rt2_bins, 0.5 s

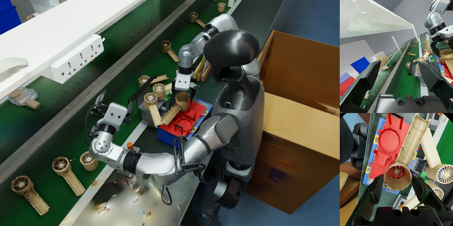R 198 -31 169, -9 27 -96, 95 30 -1, 57. L 320 188 293, 33 -93 15, -79 -36 -50, 81. Camera -78 568 801, 33 -59 -74, -87 -48 0

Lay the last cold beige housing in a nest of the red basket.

0 128 128 122 128 128 127 202 128 128 128 128 128 128 0
